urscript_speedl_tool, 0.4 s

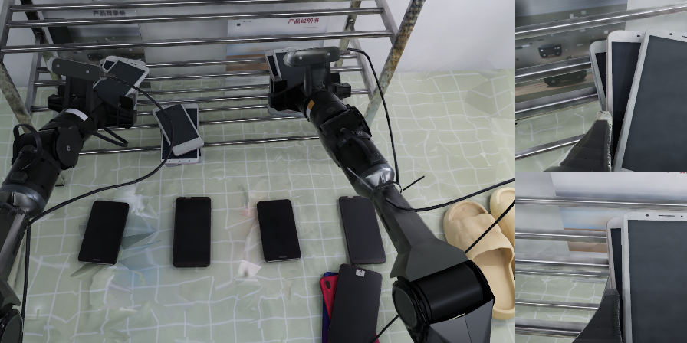R 112 648 610, -18 46 87, 98 -2 22, 66. L -222 660 571, 15 47 87, 98 2 -18, 77. Camera 903, 5 84 54, 100 -6 0

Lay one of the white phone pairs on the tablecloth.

speedl(in_tool([0.004, 0.002, -0.003, 0.00, 0.00, 0.00]), a=5) # right
rq_move(102) # right
speedl(in_tool([0.000, -0.001, -0.003, 0.00, 0.00, 0.00]), a=5) # left
rq_move(101) # left
